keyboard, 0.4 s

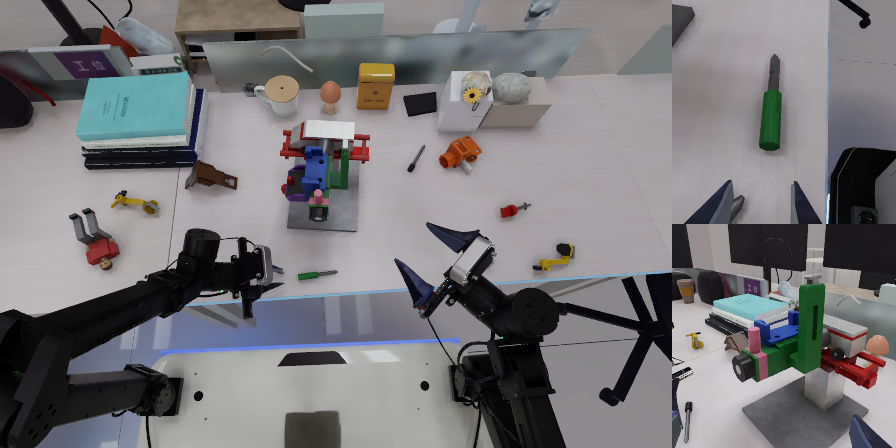R 141 547 193, -73 -1 68, 68 3 73, 86. L -118 750 190, 82 56 15, 17 2 -99, 30. Camera 793, 1 92 39, 100 -1 0

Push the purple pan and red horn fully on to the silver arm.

L> d26 f14 w3 x1
